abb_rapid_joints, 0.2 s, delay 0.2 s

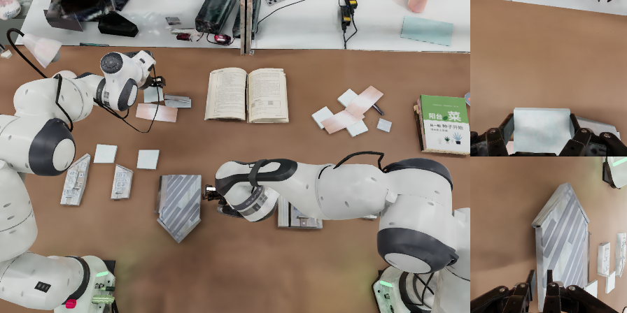R joints 52 35 17 -109 97 171 148, 277 124 69, -2 67 -74, -2 74 67, 19. L joints -15 38 3 -105 3 167 -20, 735 381 73, 41 -6 -91, 7 -99 10, 73. Camera 1 4 1129, 38 2 -93, 3 -100 -1
T_ROB_R: MoveAbsJ [52.0,35.4,17.4,-109.0,97.3,171.3,147.6], vmax, fine, tool0;
T_ROB_R: g_MoveTo 18.7;
T_ROB_L: MoveAbsJ [-14.6,38.4,2.9,-104.7,2.6,166.6,-19.7], vmax, fine, tool0;
T_ROB_L: g_MoveTo 73.3;

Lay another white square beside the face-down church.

T_ROB_R: g_MoveTo 18.8;
T_ROB_L: MoveAbsJ [-22.1,34.8,7.1,-109.7,-0.4,163.9,-33.2], vmax, fine, tool0;
T_ROB_L: g_MoveTo 33.7;
